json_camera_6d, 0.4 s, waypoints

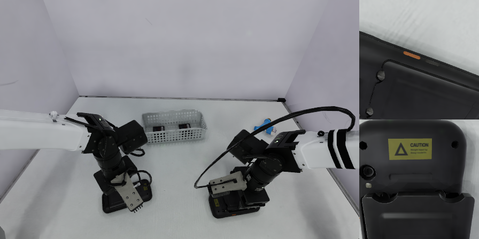R 178 234 569, -19 70 69, -15 -71 68, 59. L -174 207 572, 1 73 68, -77 44 -46, 0. Camera 589, 2 -76 -65
{"right": {"position": [0.178, 0.234, 0.569], "rotation": [-0.971, -0.027, -0.237, -0.147, -0.715, 0.684], "gripper": 0.059}, "left": {"position": [-0.174, 0.207, 0.572], "rotation": [0.640, 0.519, -0.567, -0.768, 0.442, -0.463], "gripper": 0.000}}

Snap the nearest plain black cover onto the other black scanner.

{"right": {"position": [0.179, 0.235, 0.571], "rotation": [-0.973, -0.027, -0.228, -0.142, -0.710, 0.690], "gripper": 0.048}, "left": {"position": [-0.182, 0.230, 0.583], "rotation": [0.634, 0.521, -0.571, -0.772, 0.384, -0.507], "gripper": 0.000}}
